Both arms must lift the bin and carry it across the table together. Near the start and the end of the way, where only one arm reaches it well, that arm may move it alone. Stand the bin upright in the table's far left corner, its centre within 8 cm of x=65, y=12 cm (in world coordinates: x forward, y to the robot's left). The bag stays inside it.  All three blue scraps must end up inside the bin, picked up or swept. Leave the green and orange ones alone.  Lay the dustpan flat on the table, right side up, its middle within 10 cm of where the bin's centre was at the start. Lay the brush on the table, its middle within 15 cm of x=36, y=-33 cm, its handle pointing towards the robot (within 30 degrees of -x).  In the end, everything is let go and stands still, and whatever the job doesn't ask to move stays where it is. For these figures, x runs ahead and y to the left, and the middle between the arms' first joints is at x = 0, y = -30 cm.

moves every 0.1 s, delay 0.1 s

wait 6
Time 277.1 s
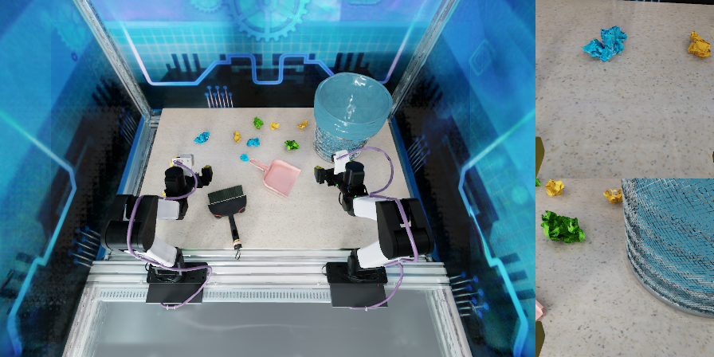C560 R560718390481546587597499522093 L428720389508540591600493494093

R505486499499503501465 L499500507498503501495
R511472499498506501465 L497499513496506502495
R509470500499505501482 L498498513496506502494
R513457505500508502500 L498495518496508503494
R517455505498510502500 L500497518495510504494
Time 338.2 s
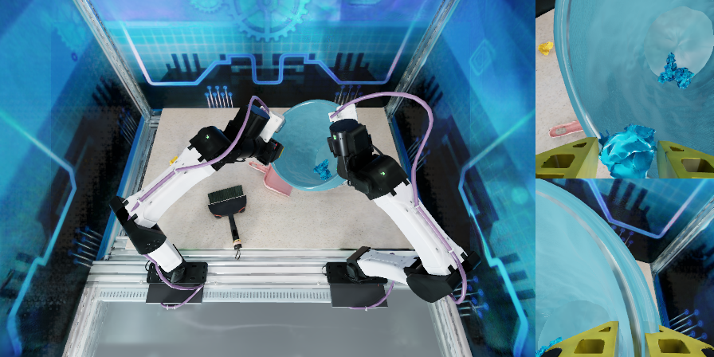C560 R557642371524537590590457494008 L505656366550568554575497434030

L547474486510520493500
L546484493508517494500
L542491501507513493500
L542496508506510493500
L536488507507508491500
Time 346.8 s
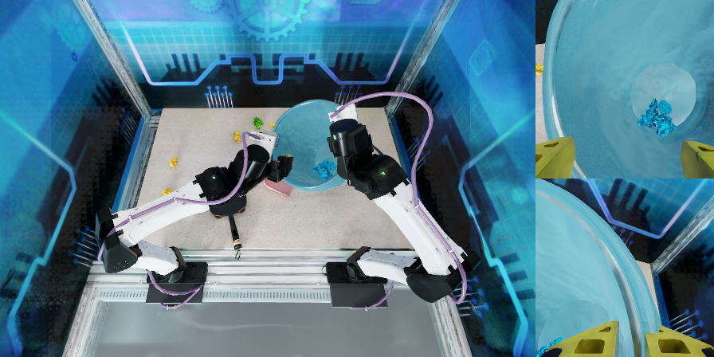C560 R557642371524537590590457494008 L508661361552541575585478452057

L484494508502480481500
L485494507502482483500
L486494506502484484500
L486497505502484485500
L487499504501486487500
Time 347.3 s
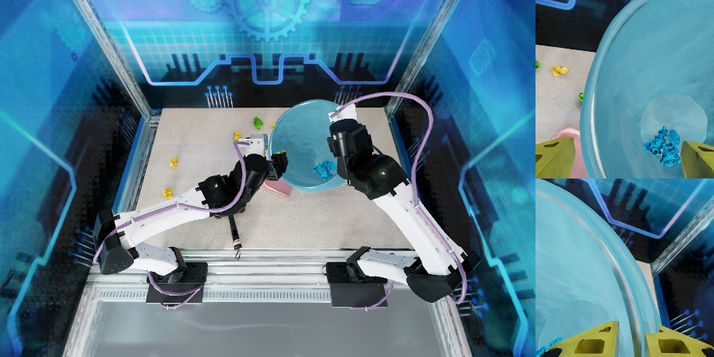C560 R557642371524537590590457494008 L503663364540532586589462473057

L488499503501487488500
L488500503501488489500
L488502502501488489500
L489502502501489490500
L491501501501491492500
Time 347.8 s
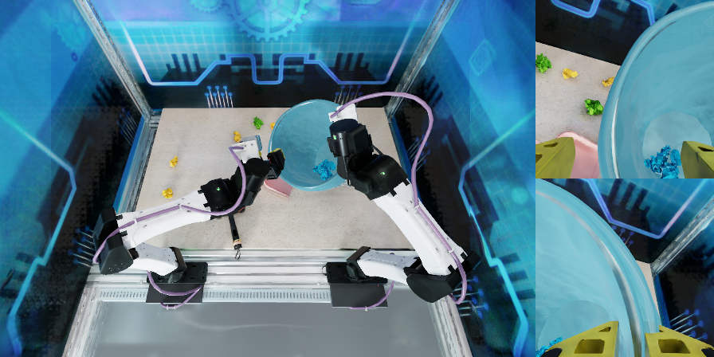C560 R557642371524537590590457494008 L500664366531528591587454484057

L493499500501494494500
L495499499501496496500
L496500499501497497500
L496501498501497497500
L496501498501497498500
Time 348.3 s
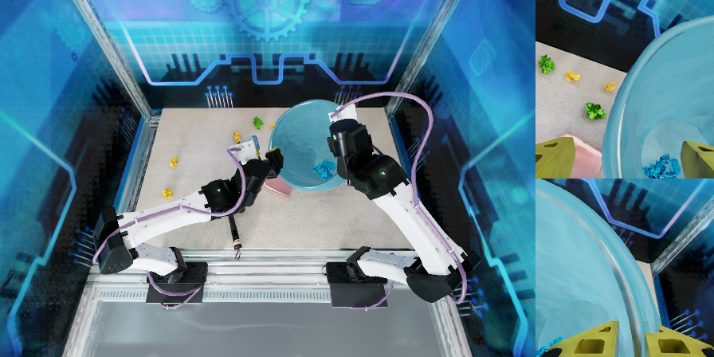C560 R557642371524537590590457494008 L499663366529526592586450487057

L497500499500498498500
L498498500
L498498500
hold
hold
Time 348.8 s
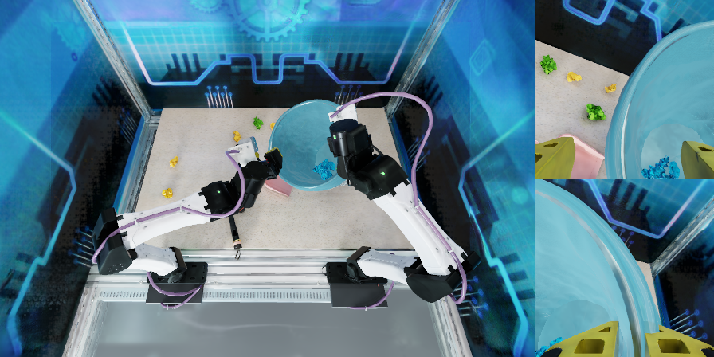C560 R557642371524537590590457494008 L498663366527525593585449489057

hold
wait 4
L504506507500500501495
L508510514500500501495
L512514520500500501494
L514519522
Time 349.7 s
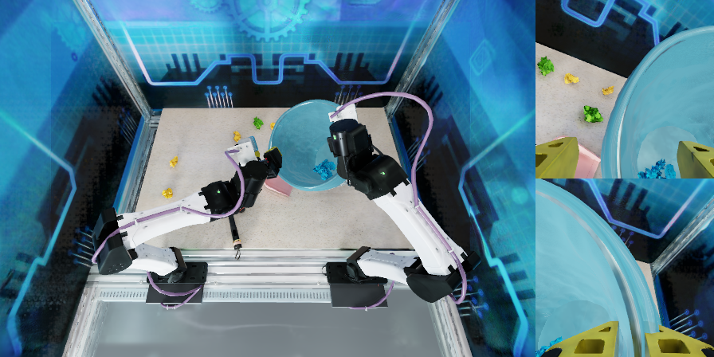C560 R557642371524537590590457494008 L498663366527524593584447489053

L514518521
L513512517
L512508515
L511507514
L511507513500503501500
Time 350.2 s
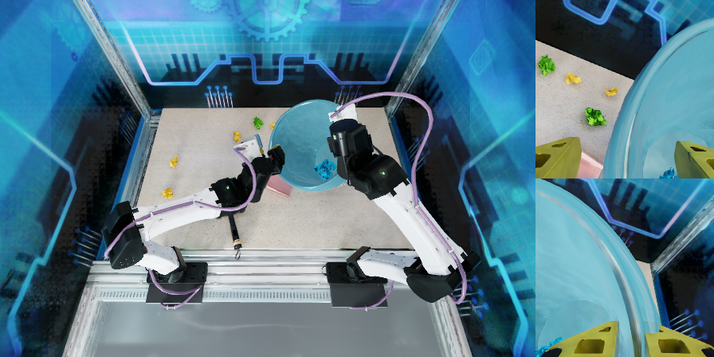C560 R557642371524537590590457494008 L501668372525525594585448491050

L511507513500503501500
L511507513500503501500
L511506512
L510505510500503501500
L508503508
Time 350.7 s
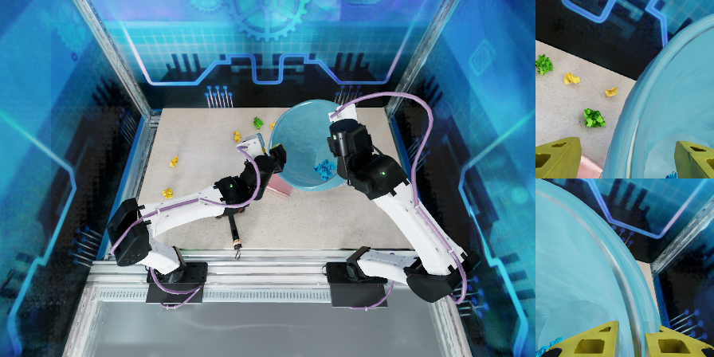C560 R557642371524537590590457494008 L502670374525525593585448491050

L507501507
L507502507
L507503506
L506502505
L505498503
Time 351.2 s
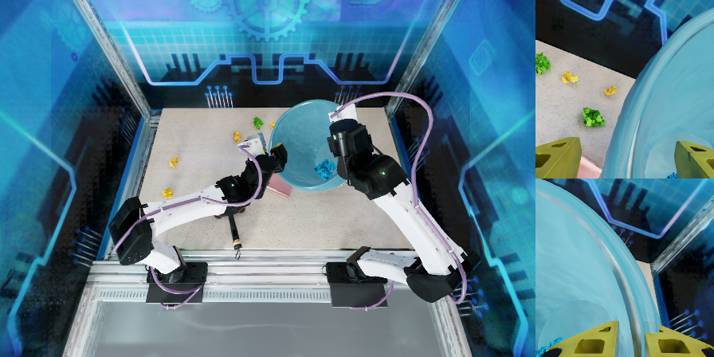C560 R557642371524537590590457494008 L503672376526525593585449490050

L503494502
L501494501
L500498500
hold
hold
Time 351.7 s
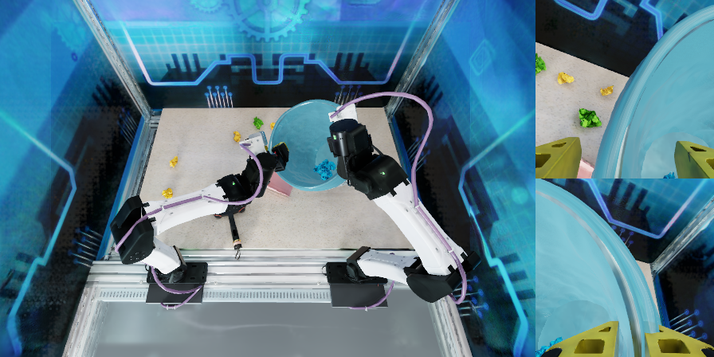C560 R557642371524537590590457494008 L504671376528525593585448488050

L499501500499499500460
L499501500499499500460
L499501500499499500469
L499503499499500501486
L499503498500500502488
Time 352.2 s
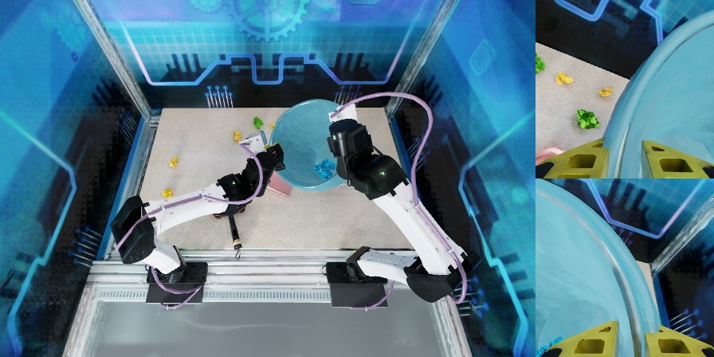C560 R557642371524537590590457493008 L504670377528524593584447489013

L499503498500500503488
L500503498500501503488
L499503499
L499503499
L499503499
L499503499
L499503499
L500503499
L500503499
L500503499
L500503499
L500503499
L500503499
L499503499
L499502499
R494499503500499502493 L492498501500500504490
R489497505500498504493 L485493502500499506490
R480495510500497507493 L474485505500498509490
R475492513500497509493 L466478507500498511490
R472488514501497510493 L462472509500498512490
R472487514501497511493 L463467509501498513490
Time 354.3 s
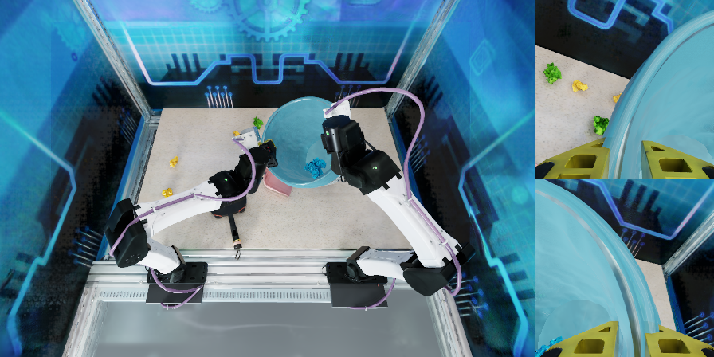C560 R552643374521538590592462495008 L498668378524526593587451491013

R479488510501498509493 L472472506501499511490
R477489510501498509493 L471473506500499510490
R474490512501498510493 L468473507500499510490
R478490510501498508493 L473476506500499509490
R475491511501498509493 L470475506500499509490
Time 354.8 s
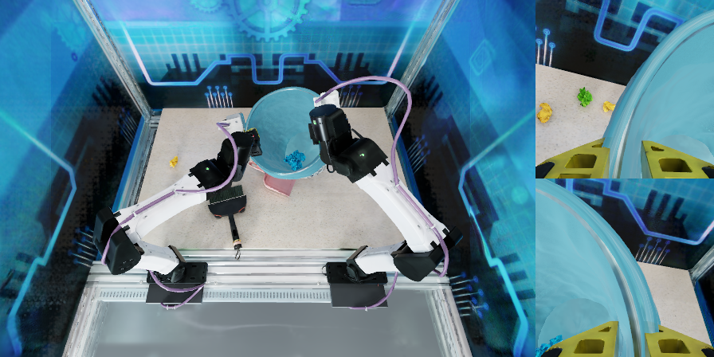C560 R541641380512541591597475499008 L484659383516528595594465495013

R473492512502497510493 L469473507500499510490
R477491511502498508493 L474476506500499508490
R473492513502497509493 L470475506500498508490
R469492515502497510493 L467474507500498509490
R475492512502497508493 L473476506501498507490
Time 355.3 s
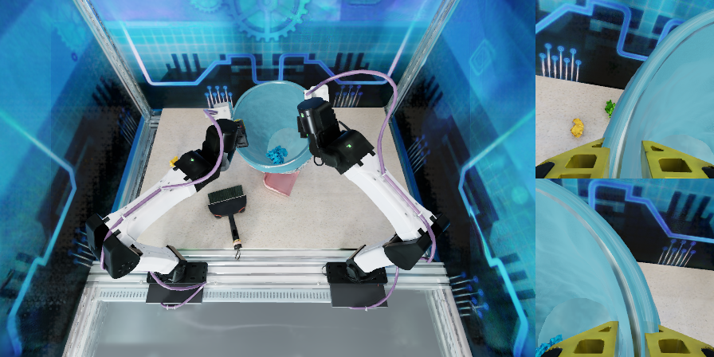C560 R533642385506542591599485501008 L475654386511530595597475497013

R471493514503497509493 L470475506501498507490
R468493515503497510493 L468474507501498508490
R461494520503496511493 L461472511502497509490
R457496523504495512493 L458471512502497510490
R457499523504495512493 L459474512502497510490
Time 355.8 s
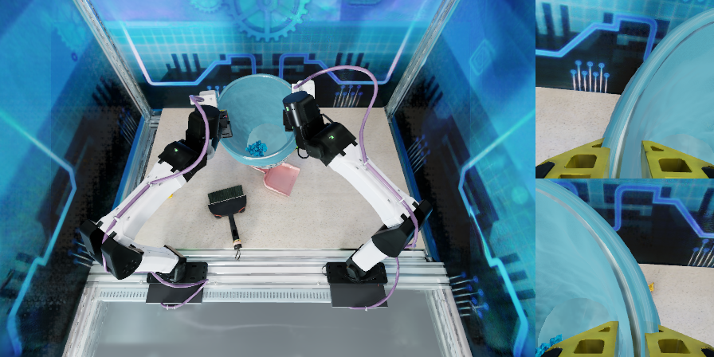C560 R521644392497543590600498504008 L461648391503532595599489500013

R457499523504496512493 L461474512502497510490
R470494516504497508493 L473478508502498506490
R471495517504497508493 L475479509502498505490
R471497519504498508493 L475481512502499505490
R474496517504498506493 L479482512503499504490
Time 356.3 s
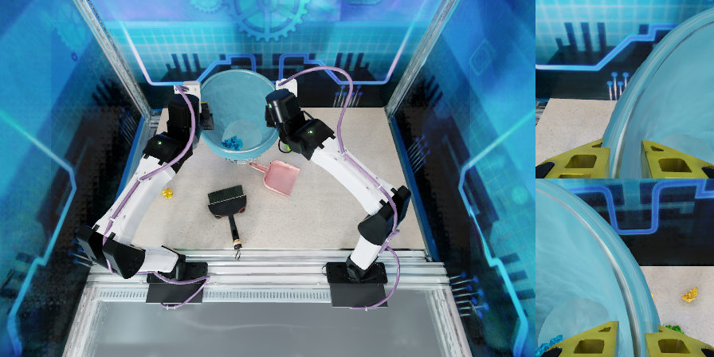C560 R507648399487542590599512509008 L447644396494532594600503505013

R469499520504497507493 L476484513503499504490
R468500521504497508493 L475484515503499505490
R472497519505498507493 L479483514503499504490
R470498522505498508493 L478482516504499505490
R469498523506498508493 L477481516505499505490
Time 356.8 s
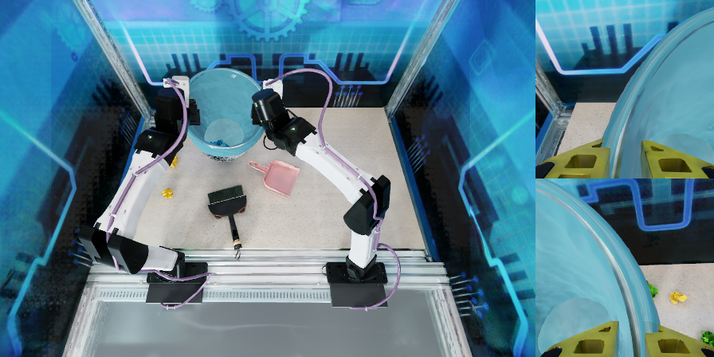C560 R495655406480542588597522512008 L436645400487533593599513509013

R471495521506498507493 L479480515505500504490
R470497522506498508493 L479480516506500504490
R472495522507499508493 L481479516506500504490
R473494522507499507493 L483478516507500503490
R478492518507499506493 L487478513506501502490
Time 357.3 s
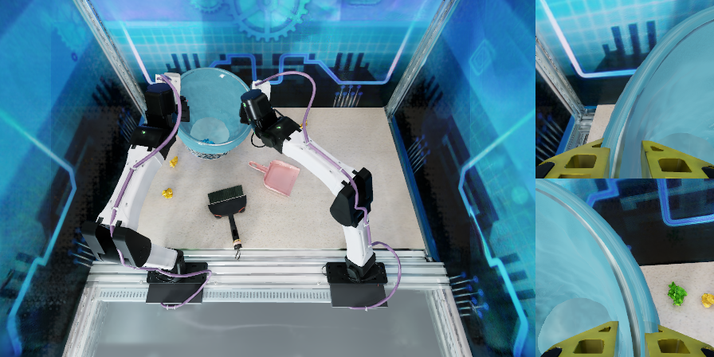C560 R484660412474541587594529515008 L426646404481533592597522512013

R482490516507499506493 L491478511507501501490
R485489514507500505493 L493478510507502501490
R486488514507500505493 L494477510507502500490
R487488514507500504493 L495478510507502500490
R488489513506500504493 L497479510506502500490
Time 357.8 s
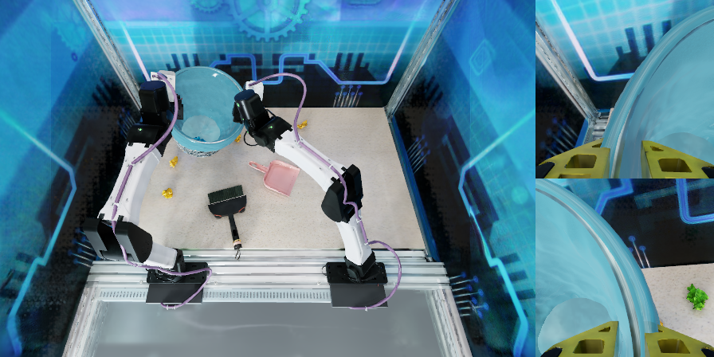C560 R478663415470539587593534516008 L421646407478532592595527513013

R489488513507500504493 L497479509506502499490
R490488512507500504493 L498479509506502499490
R490488512507500504493 L498479508507502499490
R491487511507500503493 L498479508507502499490
R492486510507500503493 L500479507507502498490
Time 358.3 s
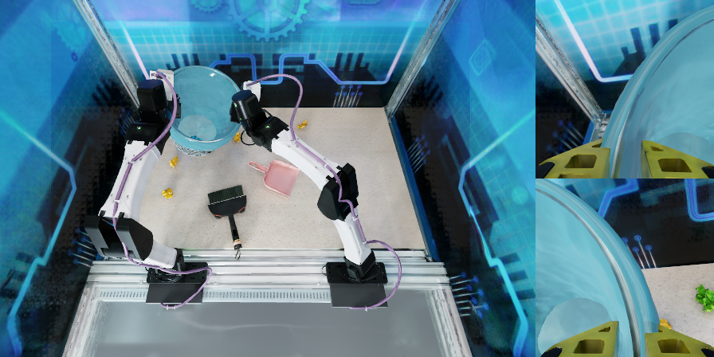C560 R475664417469538587592536517008 L419646408477532592595529514013

R495485508506501502493 L502479506506503498490
R496485508506501502493 L503480506506503497490
R496485508506501502493 L503480506506503497490
R498486507506501502493 L504481505506503497490
R499488506505501501493 L505484505505503497490
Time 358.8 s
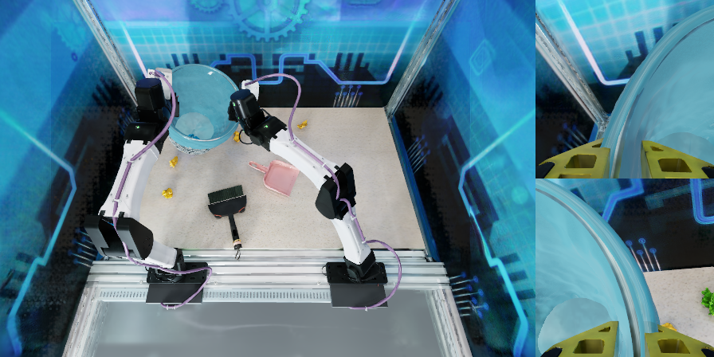C560 R474664418468537587591537518008 L418644409476530592594530515013

R499491505504501501493 L505488503505502496490
R499494504504500500493 L504491502504502496490
R499497503 L504494501503501496490
R498500502 L504497500502501496490
R498502501 L504498500501501496490
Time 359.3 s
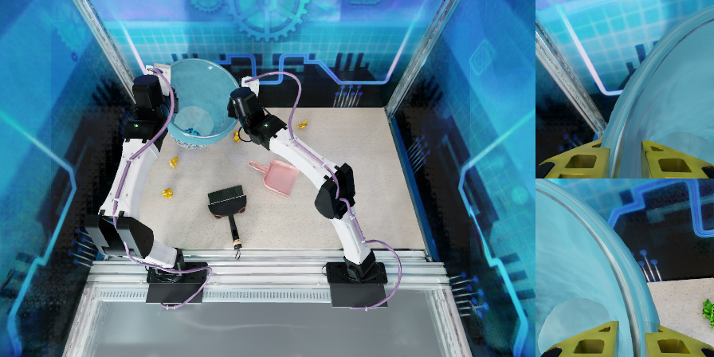C560 R474660419469533589591537518008 L418641410477526594594530514013

R498504500 L503500500500501496490
R498504500 L503501500500501497490
R498506499 L503501499
R498507499 L502502499
R498507499 L501502499
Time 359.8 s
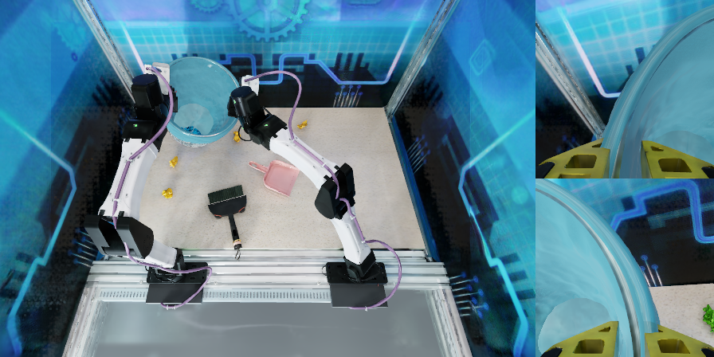C560 R474659420469531590591537519008 L418640410478526594595528515013

R498507499 L501502499
R498507499
R498507498497500501493 L502499500
R499505498497500502493 L502497500
R499505499497500502493 L502497500
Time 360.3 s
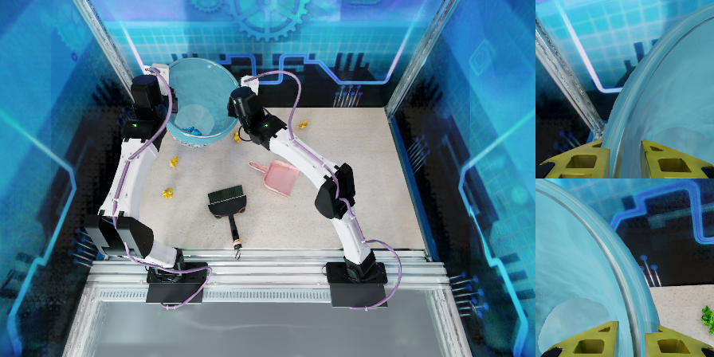C560 R474659420469531590592535520008 L417641410478528593595527514012

R499505499 L502497500
R500505499498500501540 L502497500
R500505499498500501540 L502497500
R500506498497501500534 L500496501502499500491
R503513497495501496510 L492487502506495499491
R503514497496500495505 L489482503509494499491
R504513498496500494500 L489481503509493499491
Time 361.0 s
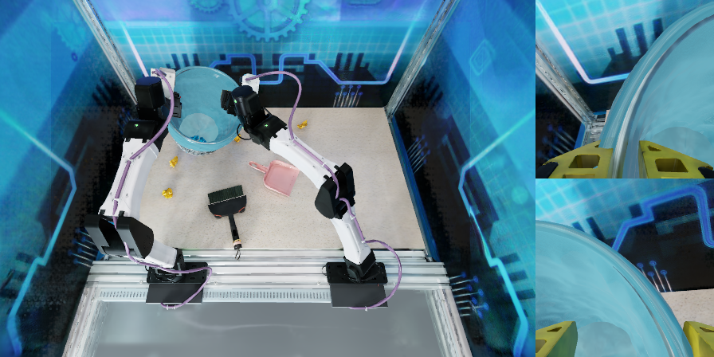C560 R473657420467527590589541520055 L421646409484535592596529506010

R503514497496500494500 L490481503509494499491
R503513497496500494500 L490481503509494499491
R502511497497500495500 L492483503508495499491
R503508499498500496500 L495486503507497498491
R506498491499500497500 L497490502505498499491
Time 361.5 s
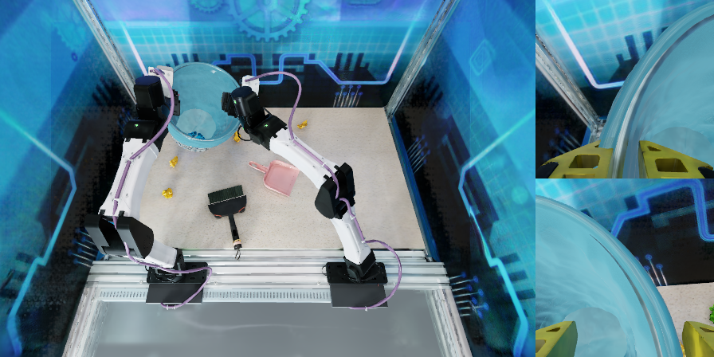C560 R474659420467531589590539519056 L419643410480530593595529511010

R510491483 L499494501503499499491
R516481471500499498500 L496499501501498498491
R523461462502497499500 L493503501499497497491
R523446460505496501500 L492504503499497496491
R526451459504490498500 L479505505499491495491
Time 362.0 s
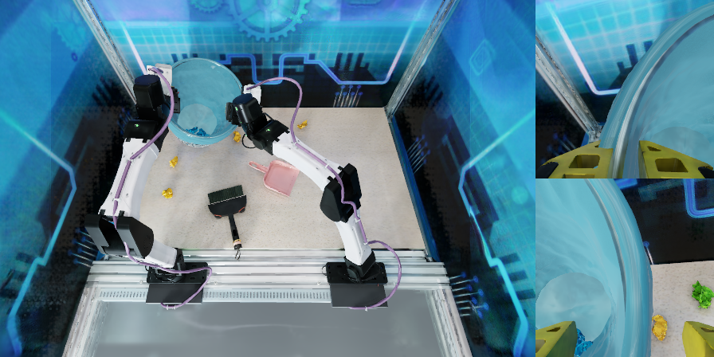C560 R477665414469539587592534518056 L420642410480528594596526512010

R526466461503485495500 L471507507498487493491
R524486466500480491500 L465509509497484490491
R522496471499478489500 L462508509497482488491
R521501477499477489500 L462508506497481486491
R519503476499476489500 L462511503496481485491
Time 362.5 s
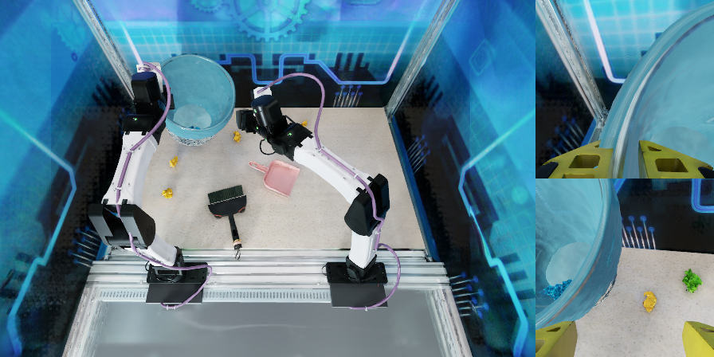C560 R486661402458545579590525534056 L409646415468532589595517528010

R515506476500475490500 L463515502494480485491
R512509477500475490500 L464518501493480484491
R510515480500475490500 L465521500492480484491
R509520482500474490500 L466522498492480484491
R507524485501475491500 L468524497492481484491
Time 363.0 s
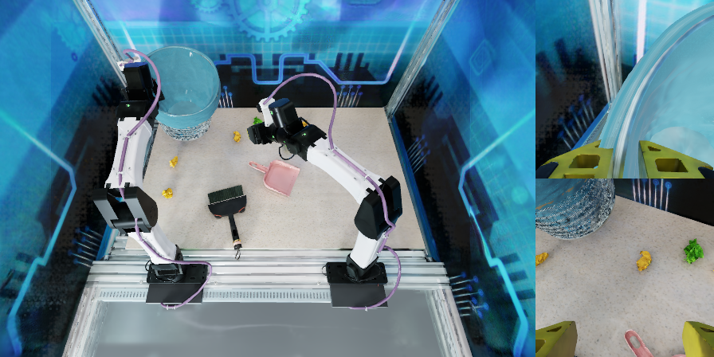C560 R492672397449557564583514554056 L397648419455539581588503548010

R505525487501476492500 L470524496492481485491
R502515490502480495500 L477522494492485487491
R499519493502481495500 L477525495491486488491
R498527495501481494500 L476529496491486488491
R499535497499483493500 L476530497491487489491
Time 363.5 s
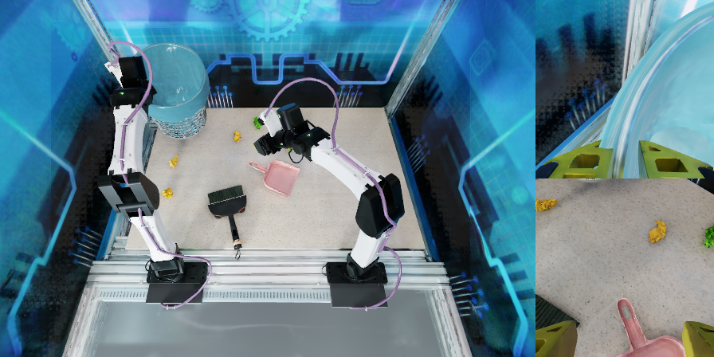C560 R495685393442566548567506574056 L386654423447549569575491565010

R499543499498483492500 L476537500489488490491
R499545499497483492500 L477541501488491492491
R499543499498483493500 L480542503488493493491
R500529498498487496500 L487533497489495495491
R500523497499488496500 L490529496490497496491
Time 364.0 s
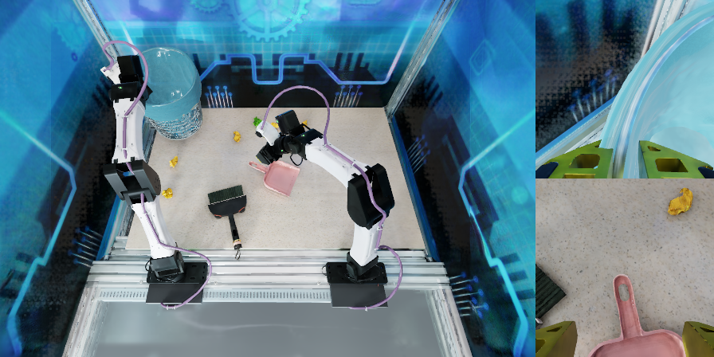C560 R495701394442574535553502584056 L378665428443557560566489574010

R499519497499489497500 L492524496491498497491
R499521498499490497500 L492521498492499497491
R499521499498491497500 L491521499492499497491
R500516500498493498500 L491522497492499497491
R500508500499495500500 L494521495492499497491
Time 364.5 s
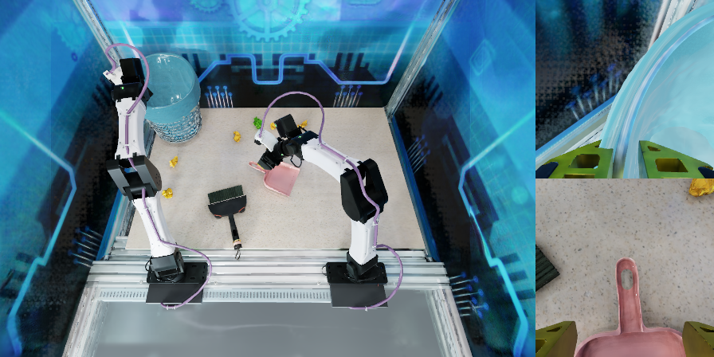C560 R495710393444577529545500589056 L375671431443559557565490575010

R499500501499496501500 L497519494492500497491
R498496501500497502500 L498519495492500497491
R498496501499498502500 L498519495492500497491
R498496501500498503500 L498520495491500497491
R498495501499498503500 L498521494491500497491
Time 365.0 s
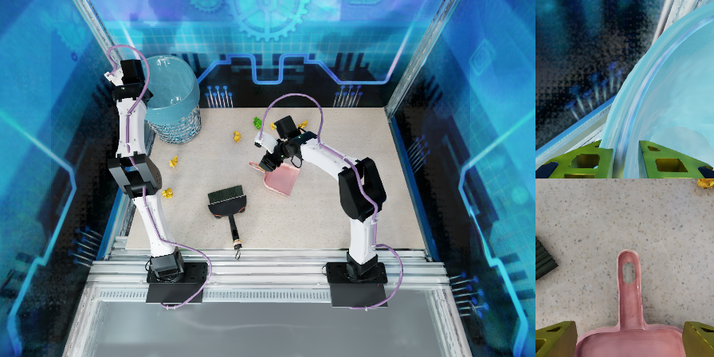C560 R496713393445579526542499591056 L374674432443560556565491576010

R498496502 L498521493491500497491
R498496502 L499521490490500497491
R498496502 L499521490490500497491
R498497501 L499521490490500497491
R499497501 L499521490490500497491
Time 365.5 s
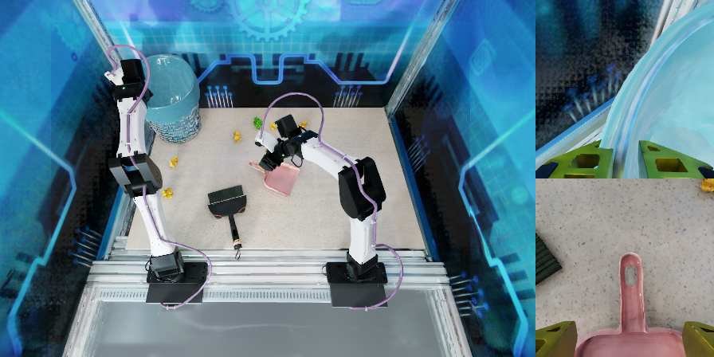C560 R495712393442578524540501592056 L374674433443560556565491576010

L499520490490500497491
L499520490490500497491
L500520490490501498491
L502518490491501498491
L503518491491501499491
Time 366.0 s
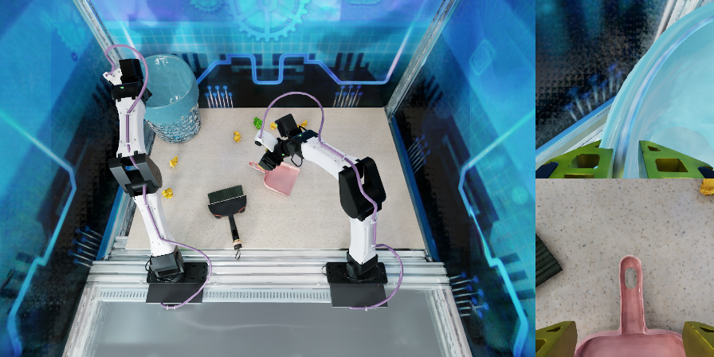C560 R495712393442578524540501592056 L373674433443561555564490576010

L503517491491501499491
L503517491491502499491
L504517491491502499491
L504516492491502499491
L504516492491502499491
L504515493492502499491
L504514493492502499491
L504514493493502499491
L503514494493502499491
L503513494493501500491
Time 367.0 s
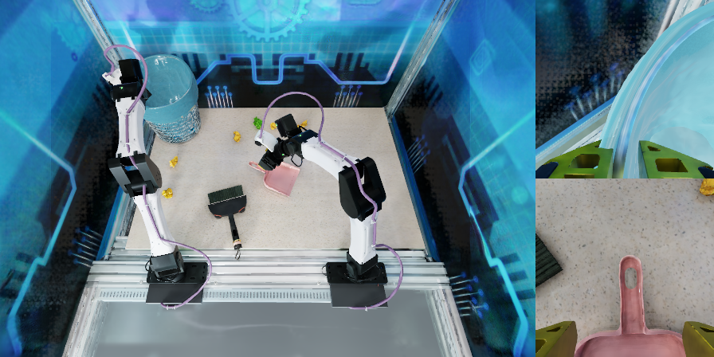C560 R495712393442578524540501592056 L373675433443561555563490577010

L503513495493501500491
L503513495493501500491
L502513495493501500491
L502513494493501500491
L501513494493501500491
L501513495493501500491
L502513495493501500491
L502513495493501500491
L502513495493501500491
L501513495493501500491
R495514503501499499500 L501509494494501500540
R489528507501498499500 L502505494494501500540
R488529508 L502501497497501500535
R484532511502498501500 L500489504503500501509
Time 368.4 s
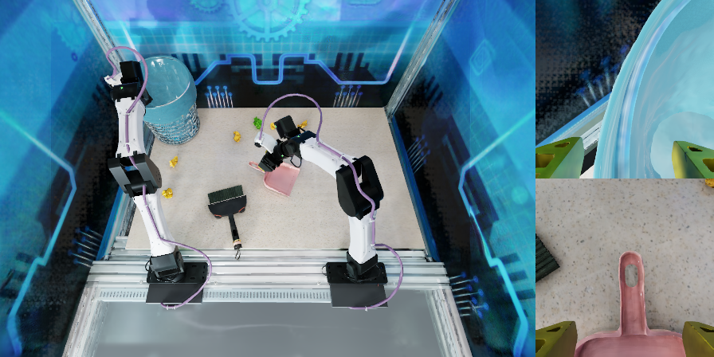C560 R495717393443579522540503592056 L373678429444567549564496577049

R480528513505498502500 L499486507506500501500
R477524513506497503500 L499484508507499501500
R476523512506498503500 L499476508510499502500
R476520512506498503500 L499467506512499502500
R480509511507499503500 L499459504514499503500
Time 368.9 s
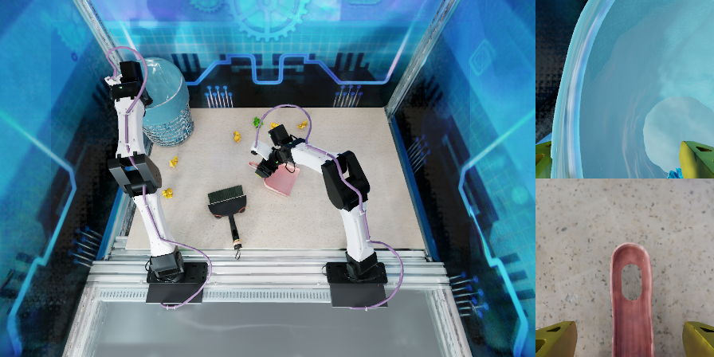C560 R491731395444581519539505592056 L374679428445569548565498576056

R485500510507500503500 L499453502515499503500
R490494508506500503500 L500447501516499503500
R492493507505500503500 L500446501517499503500
R492494506505500503500 L500442501518499504500
R492494506504500503500 L500439501519498504500
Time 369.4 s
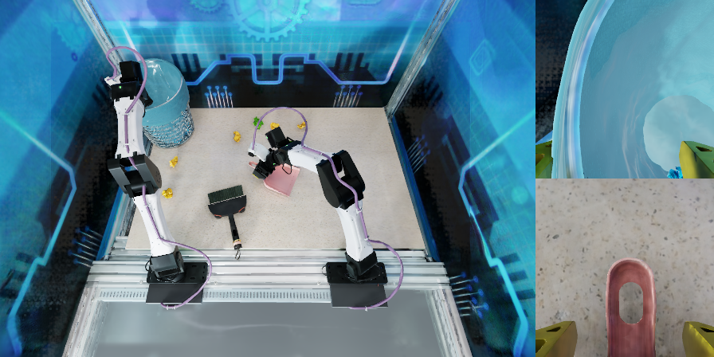C560 R488734396443580520537504593056 L374679427446570547565499576056

R494495504504500502500 L500439501520498504500
R496497502 L499438503521498504500
R497499501 L498435504522498504500
L498435505523498504500
L498436506523498504500
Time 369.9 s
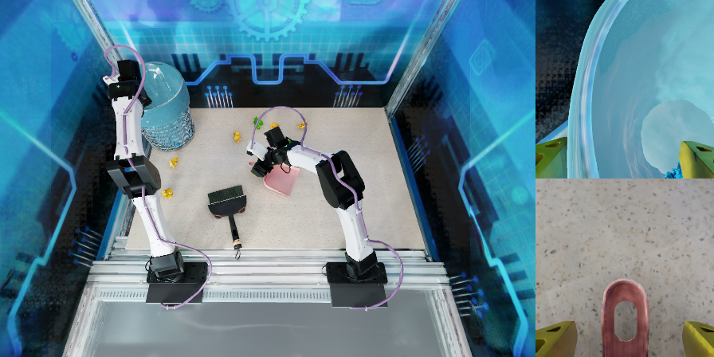C560 R486733398441578523537500593056 L375676424446570547565500576056

L499436507523498504500
R501501499 L498438508523498504500
R501501498 L498440508522498504500
R501501499 L498440509522498504500
R501501498 L498440509523498504500
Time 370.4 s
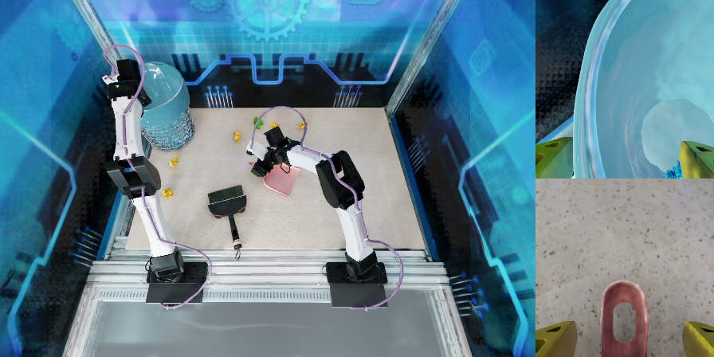C560 R486733398441578524537500593056 L375675424446570547566500575056

R501501499 L497443509522498504500
R501501499 L497453509519498504500
R501501499 L496470513515498503500
R501501499 L496488514510498502500
R501501499 L495499512505498501500
